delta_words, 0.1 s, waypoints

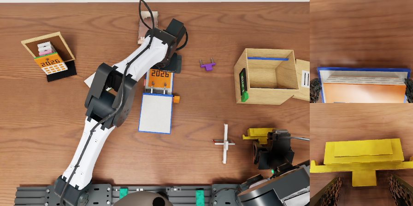R 368 868 164, -2 71 71, 100 1 3, 58. L 21 864 450, -2 98 19, 100 4 -9, 92. Camera 883, 0 94 34, 100 0 0

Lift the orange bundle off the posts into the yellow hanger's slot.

R right 0 tipaway 0 close 4 L tipaway 0 close 3
